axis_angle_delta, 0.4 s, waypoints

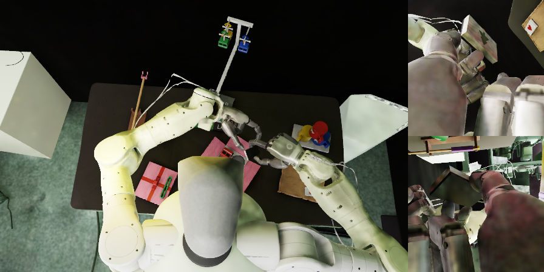R 329 -151 273, 11 74 -67, -79 -34 -51, 32, tips -33 -76 200, -30 -116 200, -15 -76 100, 4 -80 92, 22 -87 79. L 361 -125 280, -77 -38 -51, 59 -73 -36, 69, tips -44 67 199, -42 148 198, -12 79 98, 5 80 91, 25 86 80. Camera 5 4 1310, 34 2 -94, 4 -100 -1

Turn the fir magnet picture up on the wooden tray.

right position: 0.0 0.0 0.0; gripper: 0.0
left position: -0.9 0.1 -0.4; rotation: -0.16 0.98 -0.10 1.2; gripper: 7.2; thumb: 0.0 0.1 0.0; index: 0.0 -0.1 0.0
